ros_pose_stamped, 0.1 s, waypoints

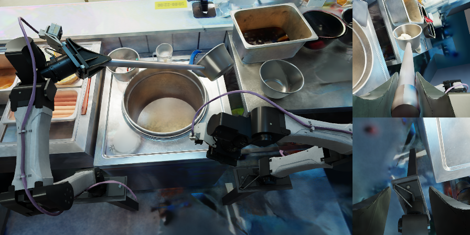R 43 -140 475, 8 35 -93, 96 -27 -1, 54. L 293 214 691, 66 -74 -13, -28 -40 88, 25. Camera -171 20 1152, 48 -2 -88, -6 -100 -2
right_pose: {position: {x: 0.0434, y: -0.1395, z: 0.4748}, orientation: {x: -0.783, y: -0.595, z: -0.141, w: 0.115}}
right_gripper: {position: 0.0541}
left_pose: {position: {x: 0.2930, y: 0.2142, z: 0.6913}, orientation: {x: 0.745, y: 0.089, z: 0.378, w: 0.542}}
left_gripper: {position: 0.0247}

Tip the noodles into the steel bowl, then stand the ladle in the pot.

right_pose: {position: {x: 0.0440, y: -0.1399, z: 0.4750}, orientation: {x: -0.783, y: -0.594, z: -0.145, w: 0.115}}
right_gripper: {position: 0.0556}
left_pose: {position: {x: 0.3154, y: 0.1531, z: 0.7021}, orientation: {x: 0.735, y: 0.079, z: 0.331, w: 0.587}}
left_gripper: {position: 0.0000}
